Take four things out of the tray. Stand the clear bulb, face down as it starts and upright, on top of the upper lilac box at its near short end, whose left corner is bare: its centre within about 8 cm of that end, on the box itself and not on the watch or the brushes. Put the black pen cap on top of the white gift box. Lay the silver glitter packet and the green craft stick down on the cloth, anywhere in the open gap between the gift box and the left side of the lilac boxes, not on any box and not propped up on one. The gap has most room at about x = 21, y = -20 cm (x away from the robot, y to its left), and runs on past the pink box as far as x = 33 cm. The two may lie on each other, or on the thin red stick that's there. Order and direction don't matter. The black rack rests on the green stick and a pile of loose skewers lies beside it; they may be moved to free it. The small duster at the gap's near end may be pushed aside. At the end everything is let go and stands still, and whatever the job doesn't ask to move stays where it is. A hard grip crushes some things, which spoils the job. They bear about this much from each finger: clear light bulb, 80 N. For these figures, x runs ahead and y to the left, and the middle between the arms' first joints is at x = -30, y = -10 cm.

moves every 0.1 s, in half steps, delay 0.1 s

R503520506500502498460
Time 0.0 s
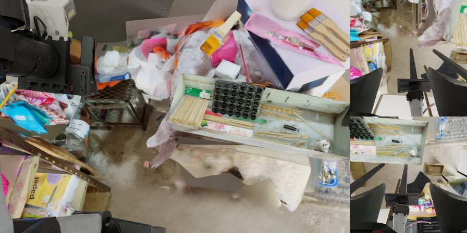C565 R579607290511589545598498479087 L438605317504587549599504485087

R506540511500506498460
R509560513499510496465
R510564508503514495486
R507558505503514493492
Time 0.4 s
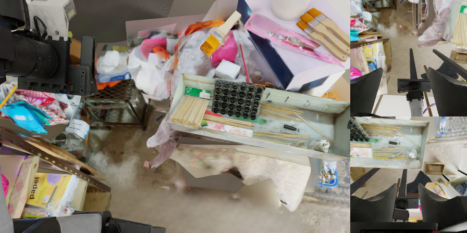C565 R581617293512590543597498477039 L438605317504587549599504485087

R507558505503516493500
R510562510503516493500
R512564510503516493500
R512564510503518493500
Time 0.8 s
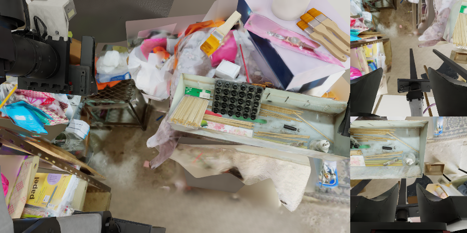C565 R583632295518589541596495471035 L438605317504587549599504485087

R510562510503518493500
R508554509503516493500
R507536505503514495500
R507530505503512495500
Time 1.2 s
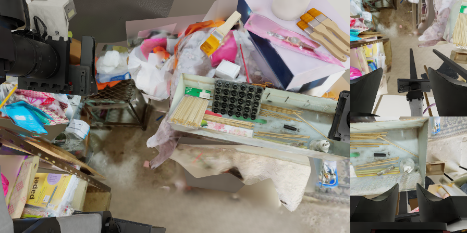C565 R584642297522589540594492466035 L438605317504587549599504485087

R508526509503510495500
R505526507503510495500
R503522507502508498500
R503520506500508498500
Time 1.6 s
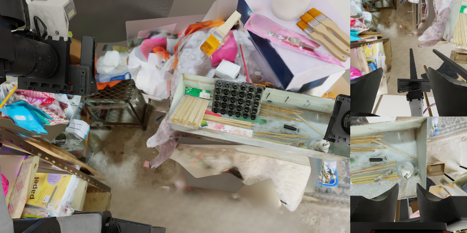C565 R585647298525588540592491462035 L438605317504587549599504485087

R503518507500506498500
R503518507502506498500
R501518506502506498500
R501518506500506498500
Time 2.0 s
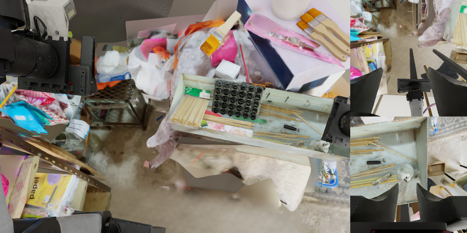C565 R586650298527588540591490460035 L438605317504587549599504485087

R501514506
R501508506
R501502504
R501500504
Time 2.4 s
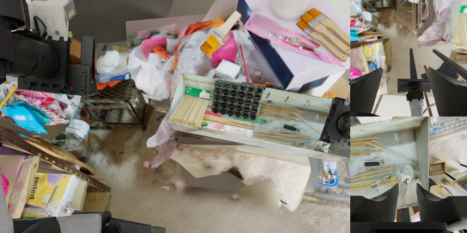C565 R586652298527588539591490460035 L438605317504587549599504485087

R501500504
R499500504
hold
hold
hold
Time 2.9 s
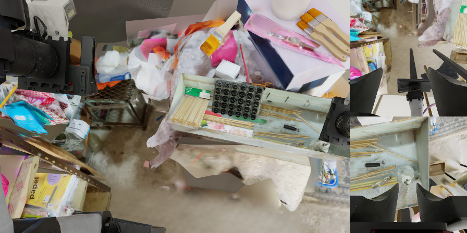C565 R586652299528588539590490459035 L438605317504587549599504485087

hold
R498522490496502501500
R494540481492502502500
R495548483492502502500
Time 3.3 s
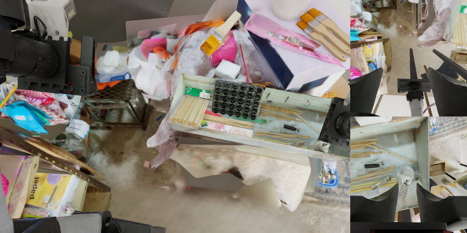C565 R586654298528588538590489458035 L438605317504587549599504485087

R499542494
R503528506502502500500
R503520507504500499500
R504508509506500499500
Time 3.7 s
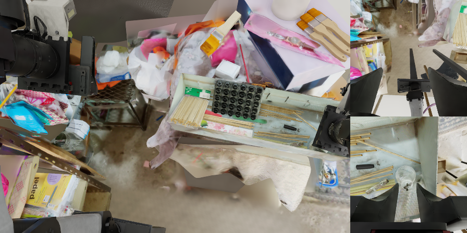C565 R586661298529588537590489457035 L438605317504587549599504485087

R504500509
R503498506
R501498504
R501494504502500500482
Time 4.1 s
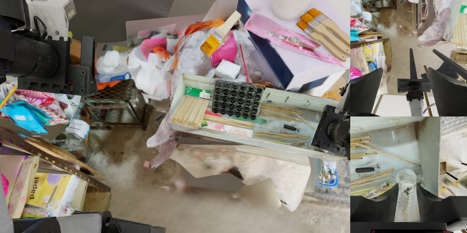C565 R586662298529588538590489457035 L438605317504587549599504485087

R503494506504500499482
R503494504502500500487
R501494504502500500487
R500494502502500500487
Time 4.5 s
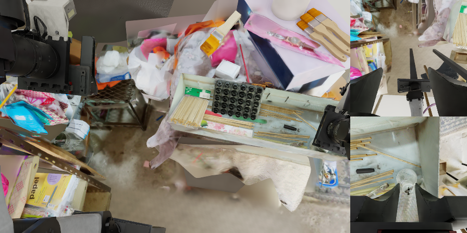C565 R586662299529588538589489457030 L438605317504587549599504485087

R507470513508500498490
R511444526513500495490
R512402538517498495490
R514364552523496493490
R499350555521484494490
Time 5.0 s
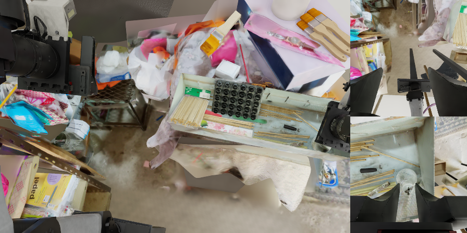C565 R587656301529587539589489457030 L438605317504587549599504485087

R481352551518472497490
R462366546514460497490
R452378548510450500490
R446388549508446500490
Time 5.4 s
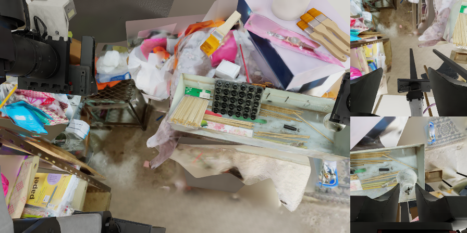C565 R585635307527584547593490465030 L438605317504587549599504485087

R445388551511444502490
R444392550511446502490
R446394545511446502490
R462428534511460502490
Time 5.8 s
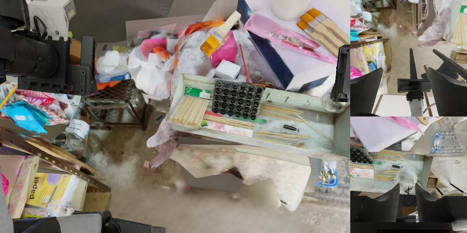C565 R578619313514584552599491488030 L438605317504587549599504485087

R476458523511474502490
R486480511507484503490
R487484507505488503490
R489484508504490501490
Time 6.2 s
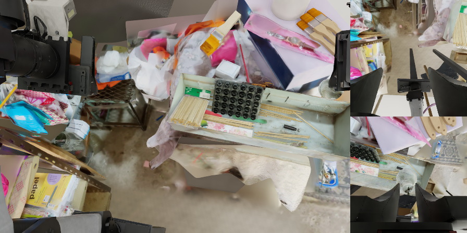C565 R575614316508583555600492498030 L438605317504587549599504485087

R491484506506492501490
R493486505506494501490
R494490503504496501490
R496492503
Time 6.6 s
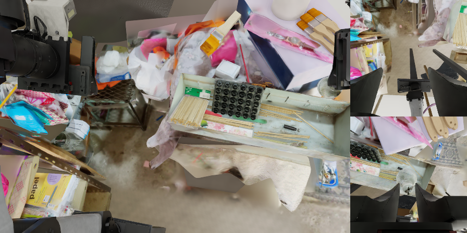C565 R574613317506583556600492501030 L438605317504587549599504485087

R498492502
R498496500
R500496500
R500496500
hold
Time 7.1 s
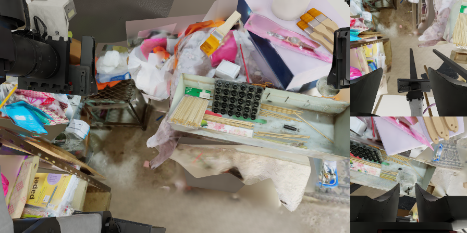C565 R574612317505582557600493502030 L438605317504587549599504485087

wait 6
R488496525500494498490
R477494551501490496490
R470498575501488494490
R474520578493488493490
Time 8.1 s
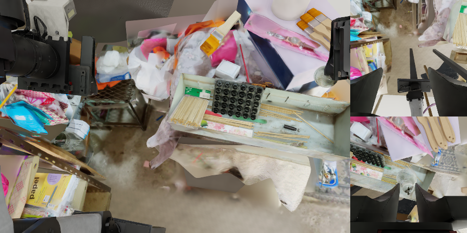C565 R569607324502578562599491507030 L438605317504587549599504485087

R481528571491490494490
R491534557488494492490
R496536544486498492490
R499538537486500492490
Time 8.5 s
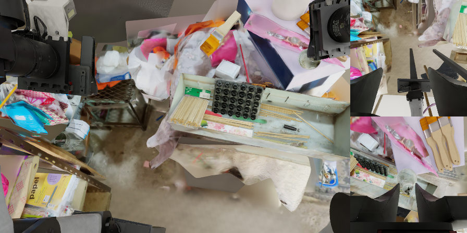C565 R565609333500580561599490513030 L438605317504587549599504485087

R502540532486500492490
R504536522487500494490
R507536515487502494490
R509536513487502494490
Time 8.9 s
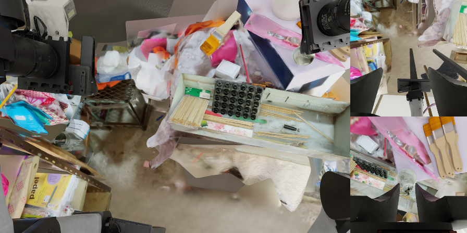C565 R564611338501582558598489514030 L438605317504587549599504485087

R506540511487502494490
R507544513485502495490
R506544511485502495490
R507542513485502495490
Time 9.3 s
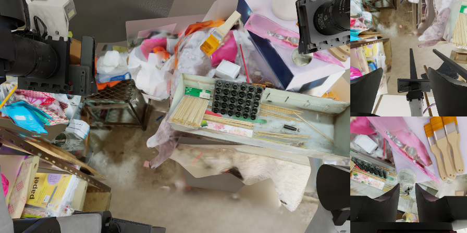C565 R564613339501583556598489515030 L438605317504587549599504485087

R508536509487502496490
R507530507491502496490
R509528504491502496490
R509528502491502496490
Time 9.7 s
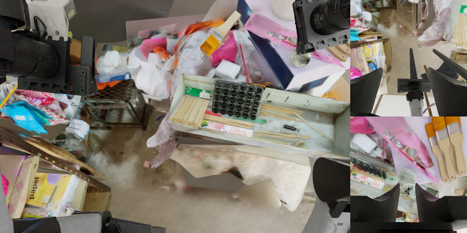C565 R564615339502584554598489515030 L438605317504587549599504485087

R509528502491502496490
R509528502491502496490
R507526503491502498490
R505524503491502498490
R502518502
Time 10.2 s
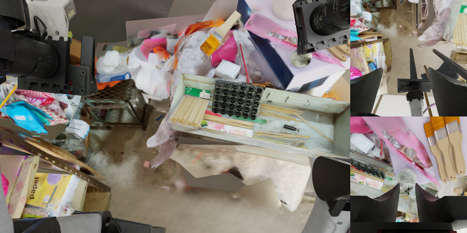C565 R565617340503585552598488514030 L438605317504587549599504485087

R500506500
R500494498
R500494498
R500494498
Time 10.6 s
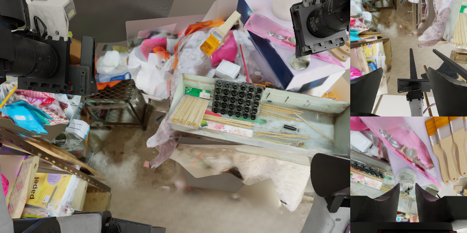C565 R565619340504587550598487514030 L438605317504587549599504485087

R500494498
R500494498
R500494500
R500494500
R500494500
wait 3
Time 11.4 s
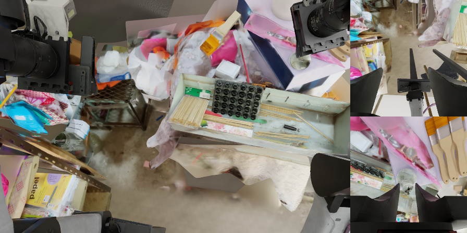C565 R565618340504586550598487514030 L438605317504587549599504485087

hold
hold
hold
hold
R500502500500500502521
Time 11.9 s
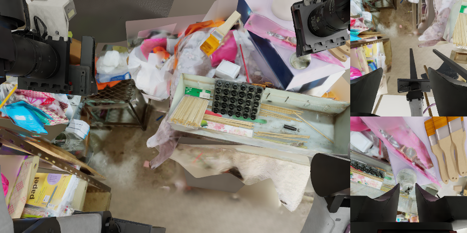C565 R565618340504586550598487514030 L438605317504587549599504485087

R500502500500500502521
R505488483504496501516
R508472466511492502500
R507458440515482503500
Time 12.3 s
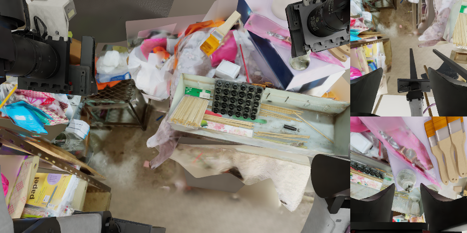C565 R565619340504586551598487515050 L438605317504587549599504485087

R504438424524474506500
R498456427522464508500
R488488439518454507500
R479524453509448506500
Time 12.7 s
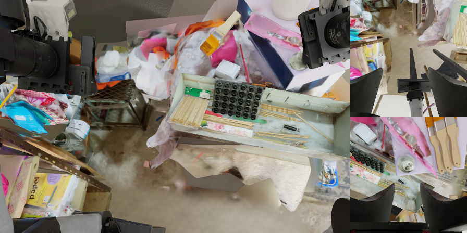C565 R566611330497580560596485524050 L438605317504587549599504485087

R476542460505446507500
R476542460507444507500
R478534459509444506500
R478532459511442506476
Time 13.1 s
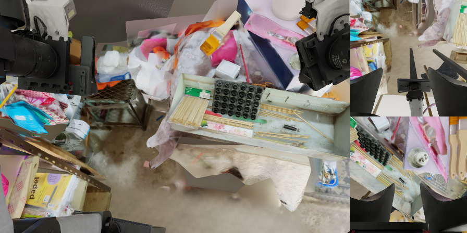C565 R564618325481579559588487546050 L438605317504587549599504485087

R478538461514442508476
R483556465512442508486
R485568466509444506500
R487548476509456506500
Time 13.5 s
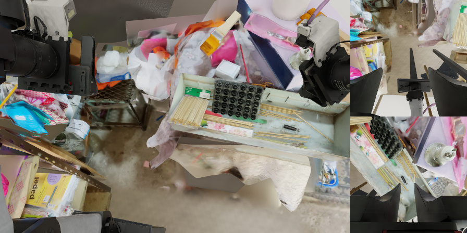C565 R563627319464577553573488567026 L438605317504587549599504485087

R491552483509464506500
R498562488505468505500
R501582484499468506500
R506592487497470507500
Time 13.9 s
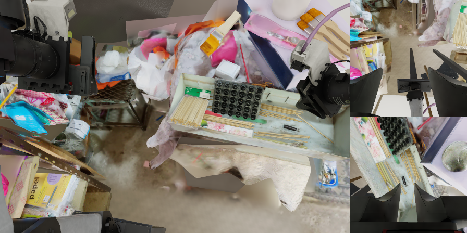C565 R562636317456576547560487579026 L438605317504587549599504485087

R506600489495470507500
R506592487495474505500
R502570489497480507500
R500558490499482506500
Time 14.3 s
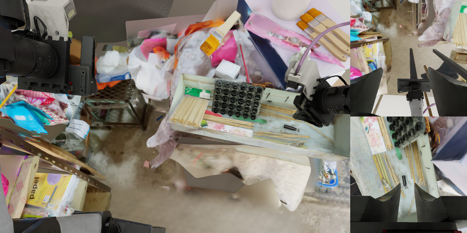C565 R564649316450578538549489586026 L438605317504587549599504485087

R500552490500486508500
R498552488498488509500
R497546486496490509500
R495540487496492509500
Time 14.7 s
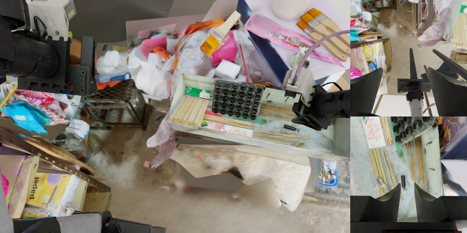C565 R565655316448578534543489590026 L438605317504587549599504485087

R495536487498494509500
R495536487496494509500
R497536486496496509500
R497536486496496509500
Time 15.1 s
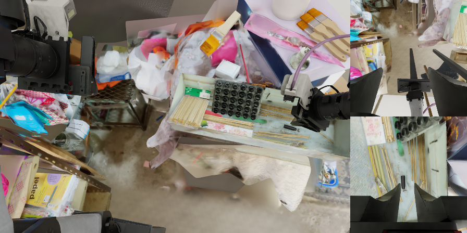C565 R566659316447579532539489591026 L438605317504587549599504485087

R495530487496498511500
R495524487496498511500
R493520487496500511500
R493518487496500511500
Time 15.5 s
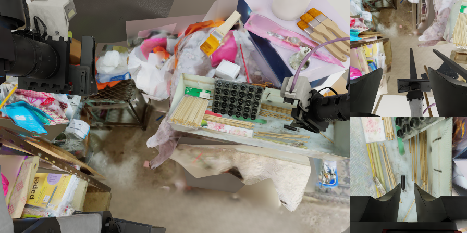C565 R566661316447579531537489592026 L438605317504587549599504485087

R491516487496500511500
R491516487496500511500
R491514487496502509500
R495508493
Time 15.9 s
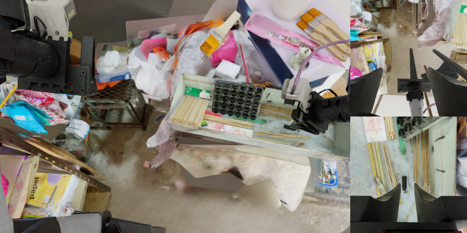C565 R566662315445578530538491592026 L438605317504587549599504485087

R497502496
hold
hold
hold
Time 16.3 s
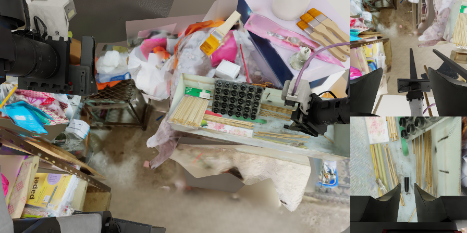C565 R565663314443577530538493592026 L438605317504587549599504485087

hold
R501512496498498500500
R500524490496496501500
R500530490
R499530494
R500522502
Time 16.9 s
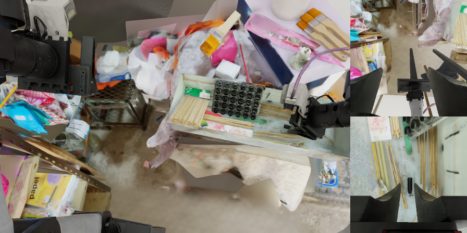C565 R565666313442577527537495593026 L438605317504587549599504485087

R503518506
R503510507504498497500
R503510507
R502506502
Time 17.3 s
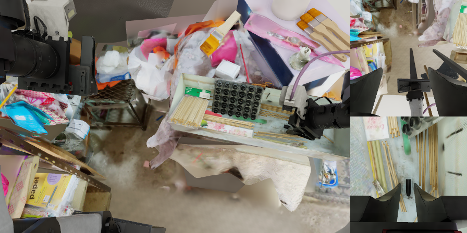C565 R565668314442576528537494593026 L438605317504587549599504485087

R502504502
R502504502
R502504502
R502502502502498498480
R502502500500498498480
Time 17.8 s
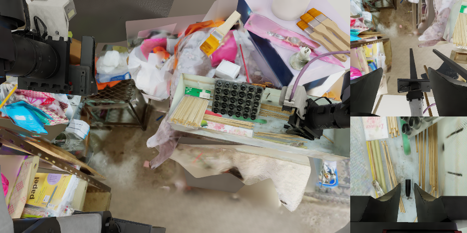C565 R565669314442576529537493593021 L438605317504587549599504485087

R502502498500500498491
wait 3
R505482507504500497500
R509462517509500494500
R500424520511502494500
R492386524513504495500
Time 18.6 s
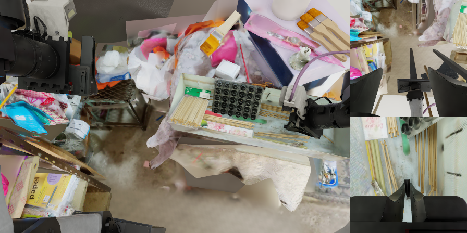C565 R565668314442577528536493593009 L438605317504587549599504485087

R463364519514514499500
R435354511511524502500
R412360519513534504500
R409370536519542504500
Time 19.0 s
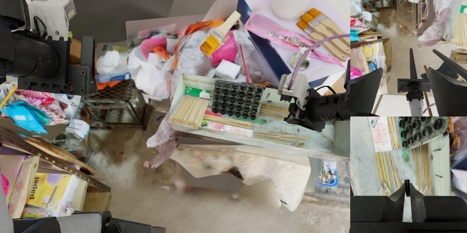C565 R558652315445576534542490590009 L438605317504587549599504485087

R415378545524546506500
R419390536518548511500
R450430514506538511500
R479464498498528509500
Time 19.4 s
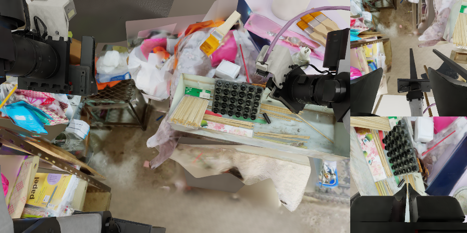C565 R546637324452570553555476580002 L438605317504587549599504485087

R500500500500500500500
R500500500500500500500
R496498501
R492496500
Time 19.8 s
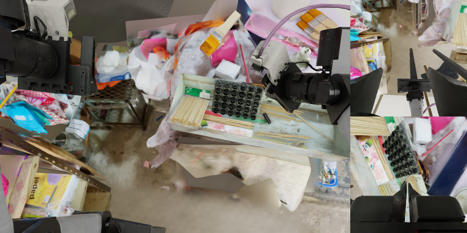C565 R545636324454570555559478578002 L438605317504587549599504485087

R494494499
R494494499
R500510498498506502523
R506526497494514503523
R515550493489526504513
